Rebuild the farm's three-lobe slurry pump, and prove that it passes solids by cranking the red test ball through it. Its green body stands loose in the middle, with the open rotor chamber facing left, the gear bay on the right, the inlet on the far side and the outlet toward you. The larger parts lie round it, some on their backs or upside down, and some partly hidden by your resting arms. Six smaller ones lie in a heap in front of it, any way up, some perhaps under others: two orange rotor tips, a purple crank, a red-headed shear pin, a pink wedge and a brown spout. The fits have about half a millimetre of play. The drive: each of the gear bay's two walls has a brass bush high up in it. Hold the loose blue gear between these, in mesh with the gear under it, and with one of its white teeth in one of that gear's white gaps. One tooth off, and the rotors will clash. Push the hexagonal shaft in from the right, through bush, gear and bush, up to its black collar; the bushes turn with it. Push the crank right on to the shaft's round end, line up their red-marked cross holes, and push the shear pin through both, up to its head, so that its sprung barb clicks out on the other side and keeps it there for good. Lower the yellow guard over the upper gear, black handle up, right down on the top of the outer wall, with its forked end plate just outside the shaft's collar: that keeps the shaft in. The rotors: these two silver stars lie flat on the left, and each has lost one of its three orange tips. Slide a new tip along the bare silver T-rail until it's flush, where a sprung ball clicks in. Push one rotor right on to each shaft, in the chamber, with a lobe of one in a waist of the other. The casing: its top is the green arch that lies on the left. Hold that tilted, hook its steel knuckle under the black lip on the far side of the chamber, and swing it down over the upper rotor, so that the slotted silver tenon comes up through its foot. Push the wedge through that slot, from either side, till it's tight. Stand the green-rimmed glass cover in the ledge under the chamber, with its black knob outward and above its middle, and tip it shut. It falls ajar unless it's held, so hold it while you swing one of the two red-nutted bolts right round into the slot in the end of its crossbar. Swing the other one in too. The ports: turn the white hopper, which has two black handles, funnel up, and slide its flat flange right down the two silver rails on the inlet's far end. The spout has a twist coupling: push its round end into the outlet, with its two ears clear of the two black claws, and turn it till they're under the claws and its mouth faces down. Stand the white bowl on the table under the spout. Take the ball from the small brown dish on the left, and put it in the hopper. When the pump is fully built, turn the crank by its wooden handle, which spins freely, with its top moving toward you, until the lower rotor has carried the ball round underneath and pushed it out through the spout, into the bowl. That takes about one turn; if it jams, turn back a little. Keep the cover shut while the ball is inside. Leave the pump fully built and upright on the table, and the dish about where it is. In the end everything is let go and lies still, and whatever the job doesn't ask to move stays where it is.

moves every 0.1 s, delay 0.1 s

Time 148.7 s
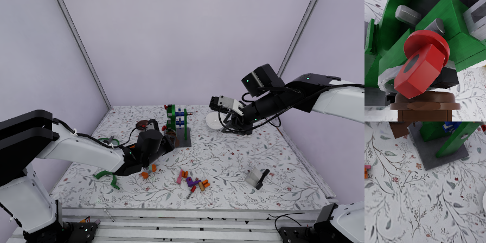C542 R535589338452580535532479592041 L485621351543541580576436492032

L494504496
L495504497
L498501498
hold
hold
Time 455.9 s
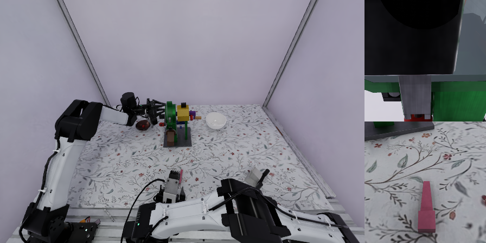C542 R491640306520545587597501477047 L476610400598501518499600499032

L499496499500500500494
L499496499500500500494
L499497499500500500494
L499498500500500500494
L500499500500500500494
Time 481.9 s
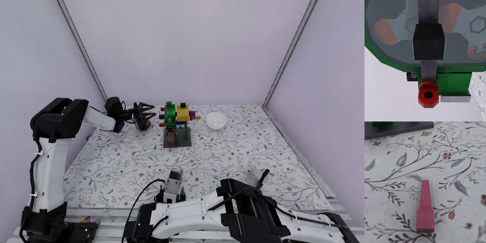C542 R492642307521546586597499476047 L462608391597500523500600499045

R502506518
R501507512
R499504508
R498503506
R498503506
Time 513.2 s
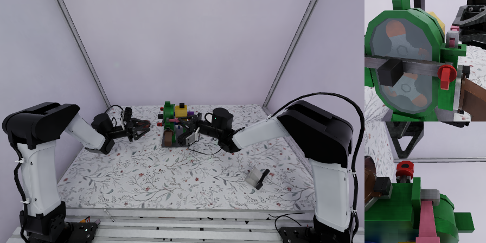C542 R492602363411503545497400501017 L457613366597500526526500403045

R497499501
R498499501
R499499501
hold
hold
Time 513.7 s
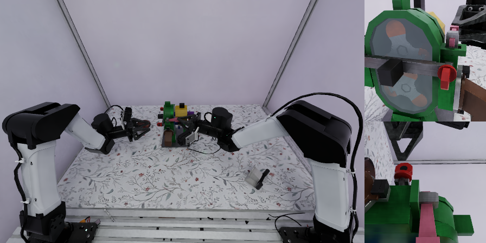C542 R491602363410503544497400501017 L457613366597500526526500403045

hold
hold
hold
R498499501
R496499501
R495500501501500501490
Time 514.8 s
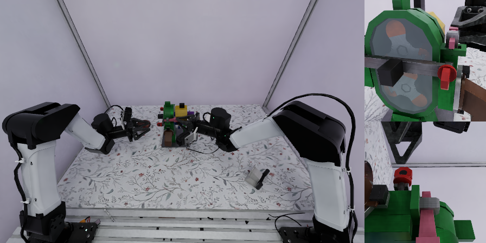C542 R490602363409501542498400499017 L457613366597500526526500403045

R494500500500501501490
R493500500
R494499500
R494499500
R494499500
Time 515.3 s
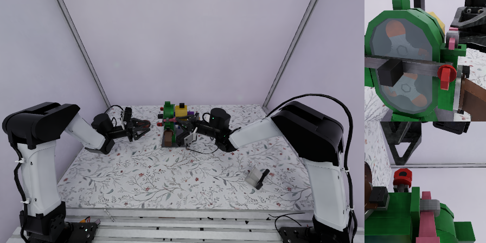C542 R489602363409500542499400499017 L457613366597500526526500403045

R494500500
R494500500
R494499500
R494499500
R494499500
R494500500
R494499500
R494499500
R494499500
R494500500
R495499500499502499490
R497498500499503497490
R497498500499504496490
R498498499499504495490
R498498499499505495490
R498498499498506494490
R497497499498507494490
R497498498498507494490
R497498499498506495490
R497498499498505495490
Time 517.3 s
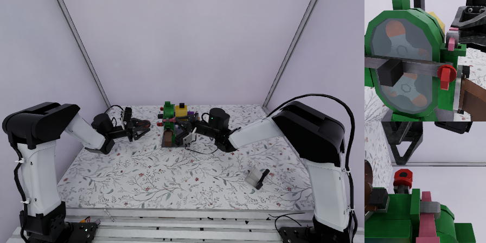C542 R489602363410502543497400499017 L457613366597500526526500403045

R497498499498505496490
R496498499498505496490
R496498499498505496490
R497498499498505496490
R497498499498505496490
R497498499498505496490
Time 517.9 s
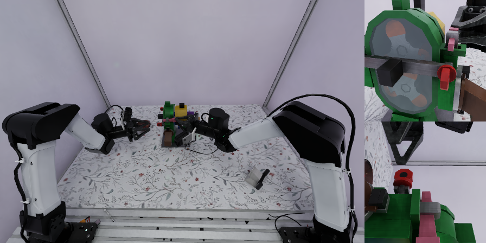C542 R489602363410502544497400499017 L457613366597500526526500403045

R497498499498505496490
R497498499498505496490
R497498499498504496490
R497498499498504496490
R497498499498504496490
R497498499498504496490
R497498499498504496490
R497498499498504496490
R497498499498504496490
R496497499498505495490
R496497499498505493490
R495496499498505493490
R495496498498506493490
R495497498498506494490
R495497498499505495490
R495497499499504495490
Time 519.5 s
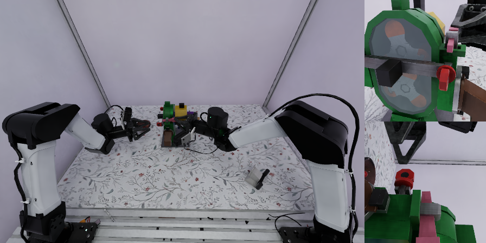C542 R488602363411505546494400499017 L458613366597500526526500403045

R496497499499504496490
R496497498499504496490
R497497498499504496490
R497497498499504496490
R497497498499504496490
R497497498499504496490
R497497498499504496490
R497497498499504496490
R497497498499504496490
R497497498498504496490
R497497498498504496490
R497497498499504496490
R499498499499502498526
R501499500500500500526
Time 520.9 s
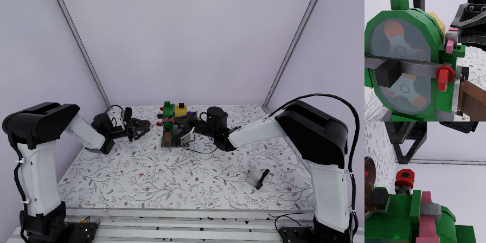C542 R488602363411505546493400499018 L458613366597500526526500403045

R500499500500500500523
hold
hold
R501503500
R501503500
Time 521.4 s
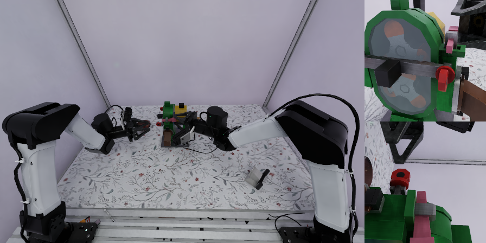C542 R487601363411504546494400498041 L458613366597500526526500403045

R501503500
R501503500
R501503500
R501503500
R501503500
R501503499
R501503499
R501503499
R501502499
R500502499
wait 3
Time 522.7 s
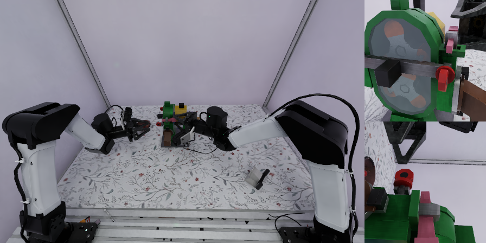C542 R488602363411505546493400499041 L458613366597500526526500403045

hold
R513499493
R524498487
R537498481497503498500
R542490480496506497500
R533488488497506498500
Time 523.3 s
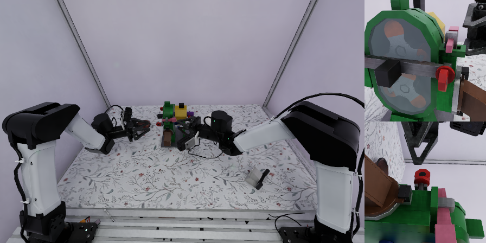C542 R494606358412511546490401503042 L458613366597500526526500403045

R532489491493509495500
R534497493489513492500
R542508489484517488500
R545510488482518486500
R545513487480519485500
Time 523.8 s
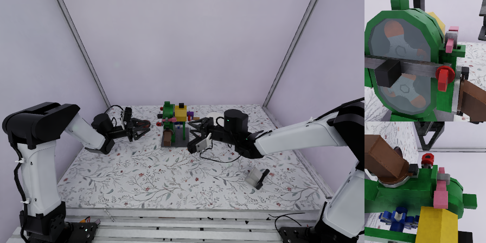C542 R507602351419524554481403515042 L458613366597500526526500403045

R546519487479520484500
R547524485477520483500
R548527482477519483500
R547528479477519483500
R547525478477519483500
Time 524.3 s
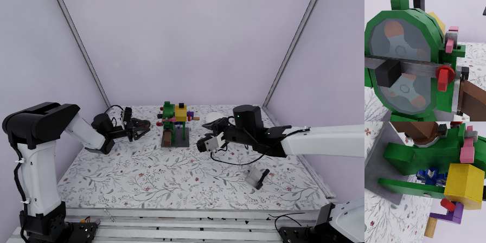C542 R521604347435546561472412538042 L458613366597500526526500403045

R547523477477519483500
R546519477478518483500
R544513478480518484500
R545509479481518484500
R546509479481519484500
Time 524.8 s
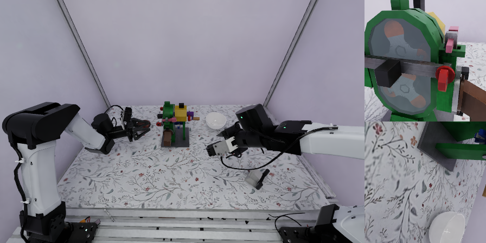C542 R537611339459572556466431564042 L458613366597500526526500403045

R547509478480519484500
R549509478480519484500
R550508477481519484500
R551508478481520483500
R551509477481520483500
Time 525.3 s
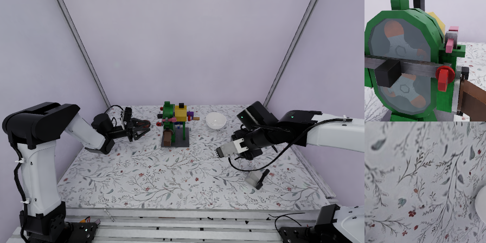C542 R550614332482589543469454583042 L458613366597500526526500403045

R551509477480519482500
R551511476479519482500
R549512476479518482500
R544511477481516483500
R537508480484513485500
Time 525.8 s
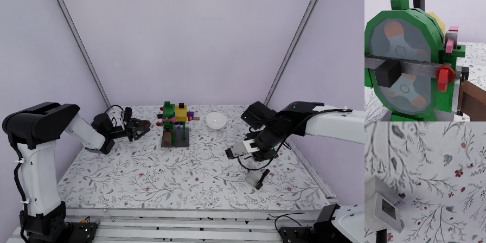C542 R566617325504597524482477596042 L458613366597500526526500403045

R527504486489509488500
R523503488491508490500
R521502490492507491500
R521502491492507491500
R520502492492506491500
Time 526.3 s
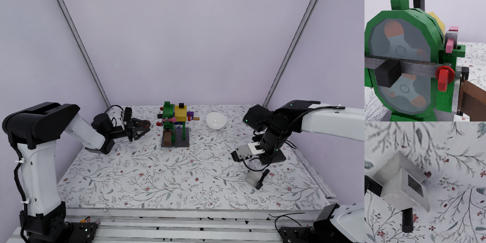C542 R573619321514598513490489599042 L458613366597500526526500403045

R518501492492506491500
R517501493493506492500
R517501493493506492500
R516501493493505492500
R514500494494504493500
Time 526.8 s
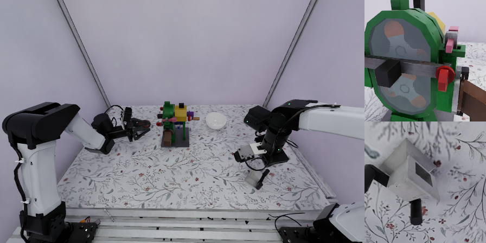C542 R577620320519598506495495600042 L458613366597500526526500403045

R511500495495503494500
R510499496496502494500
R509499497497502495500
R509499497497502495500
R508499497497502495500
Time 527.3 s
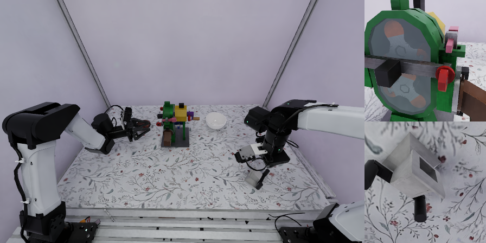C542 R578620319521598505496496600042 L458613366597500526526500403045

R507499498497501495500
R505499498498501497500
R503499498
R502499499
hold
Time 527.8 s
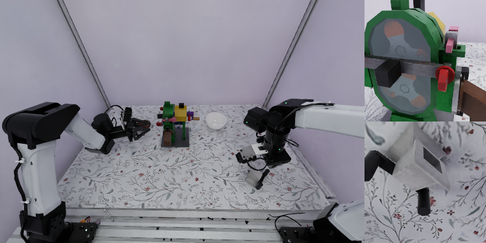C542 R580620318525597502497499600042 L458613366597500526526500403045

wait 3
R503513500
R506526501
R506526500
R505530501
R503529504503497502500
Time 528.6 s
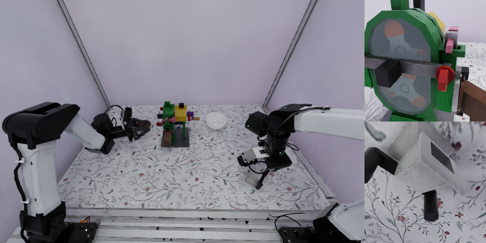C542 R582624317526597500500500600042 L458613366597500526526500403045

R504530503502497502500
R504528503501497501500
R501523505502497502500
R500522505502496501500
R501519502501496501500
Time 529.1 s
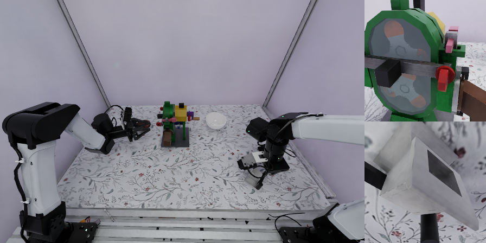C542 R584633318524597501500499600042 L458613366597500526526500403045

R501517502500497501500
R501516502
R502517500
R502517499499497500500
R501515498499497500500
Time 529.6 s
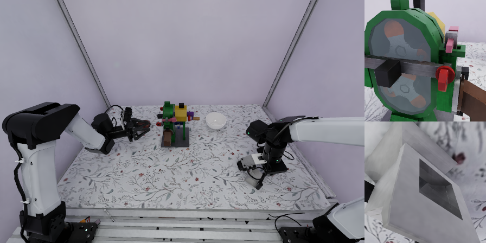C542 R585636318524597502500498600042 L458613366597500526526500403045

R500512499
R500510499
R500509498
R501509497
R501508497
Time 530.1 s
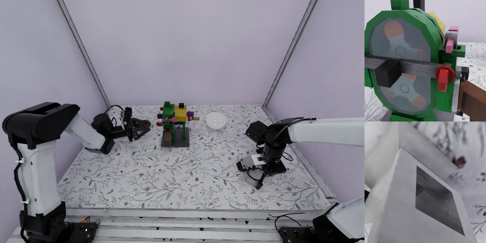C542 R585638319524597503499497600042 L458613366597500526526500403045

R501507497
R500504500
hold
hold
hold
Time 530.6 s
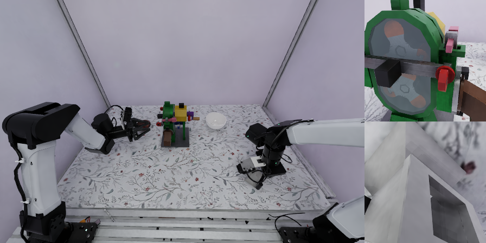C542 R585639318524597502497498600042 L458613366597500526526500403045

hold
hold
R500500499500500500460
R500500499500500500460
R500500499500500500476
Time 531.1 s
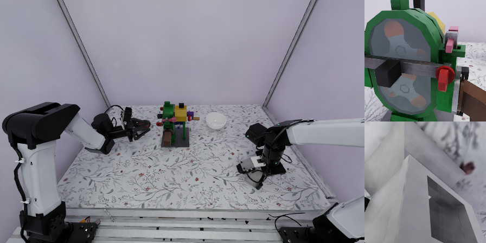C542 R585640318524597502497498600014 L458613366597500526526500403045

R500499499500500500486
R500499499500500500486
R500499499500500500486
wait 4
R499485499 L497493500492500501495
R498470499 L494486500484499501495
R498470501 L495485500485499501494
R484466506505501505490 L494480498484499500500
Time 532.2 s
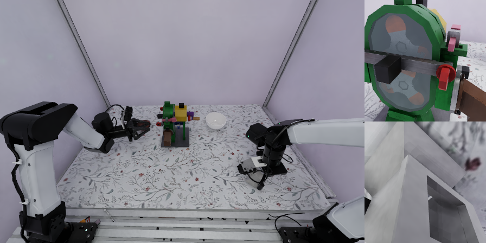C542 R585637318525597501497500600014 L457612366597503525526493404041

R471470508507501508490 L492484497482498500500
R462472507508501510490 L490489496479498500500
R452474508509501513490 L489486494479498500500
R449477509510503515490 L489486491479498500500
R446478509510504516490 L489487489478498500500
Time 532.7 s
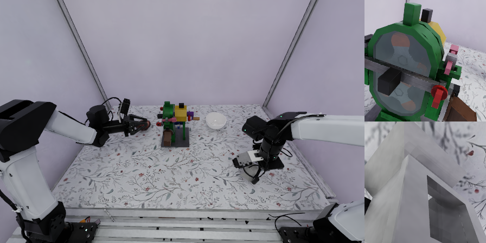C542 R575629320518598509495491599014 L456604365596508526527475407039

R457482509508504513490 L491492490482499500500
R455481511509504514490 L491494488481499500500
R451481514511504516490 L490494486480499500500
R443480516512503518490 L490491483479498500500
R450482515511503516490 L491490485484499500500
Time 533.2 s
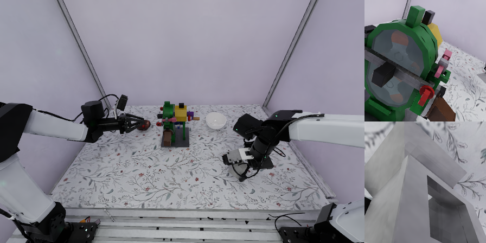C542 R564626320509598516497485599014 L454601362596513526530459414039

R449482516511503517490 L491491483484499499500
R446483517511503517490 L491495482481499499500
R439481517511503518490 L490494479479499499500
R446483517510502516490 L491494481483499499500
R445482517510503517490 L492492478483499499500
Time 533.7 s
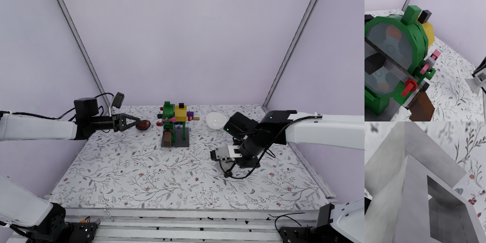C542 R550622322498597525500475597014 L451596357595518526532445423039

R444481517511503518490 L492494476481499499500
R437478518512502519490 L491494473479499498500
R445479517511502517490 L492495477483499498500
R445478518512503518490 L492496476482499498500
R444477519513504518490 L492498473480499498500
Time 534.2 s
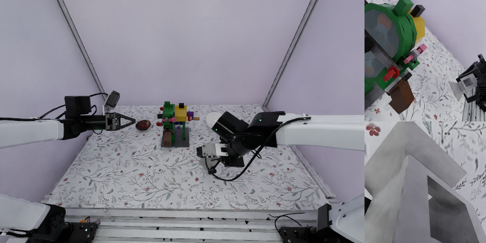C542 R534620324485593532504468595014 L449592350594522526533432434039

R437475520514503519490 L491496469478499498500
R445475519512503518490 L492496473483500498500
R444473520513503519490 L494497472482500498500
R443471520513503519490 L494499470481500497500
R435470520515503521490 L494497466479499497500
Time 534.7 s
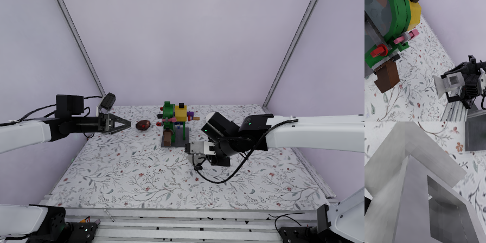C542 R521618327476588541508460591014 L447590342593526524535422449039

R443472517513502519490 L495496472483499497500
R443471517513503519490 L496497473482500497500
R442468519513503520490 L496501475480499497500
R434465520514503522490 L496501473478499497500
R443467516513503520490 L497498478483499496500
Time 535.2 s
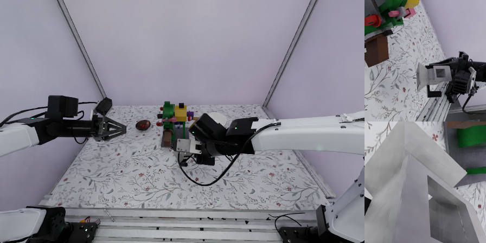C542 R506616330466581549513453587014 L446588334593530522536414465039

R443466515513503521490 L498497480483499496500
R442464516513503522490 L498498483482499496500
R435462518514503524490 L498499483480498497500
R443464515512503522490 L498497486484499497500
R443462514513503522490 L499495489485499497500
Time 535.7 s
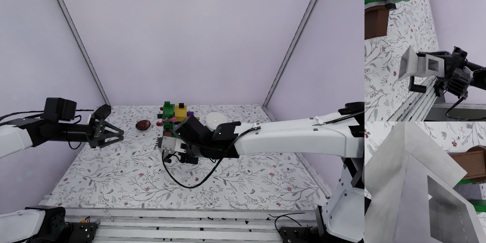C542 R493614333459572555518447583014 L445589328593533519536409481039

R445461513513503522490 L500494492486498497500
R444459514513503522490 L501493494486498497500
R447461512512502522490 L501494495487498497500
R457463510510502519490 L501493497490499497500
R467464508508502517490 L502495497485498498500
